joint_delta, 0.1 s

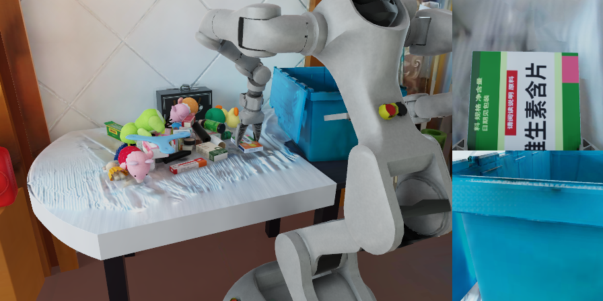R joints -141 4 7 -159 5 2 7, 290 -256 218, 94 0 -34, 0 -100 -1, 119. L joints -44 13 122 -79 -163 15 52, 570 -3 48, 26 -1 -96, 1 -100 1, 81. Camera -747 648 611, 85 -36 -38, -39 -92 1

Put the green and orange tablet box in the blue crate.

L447531481455476526519490
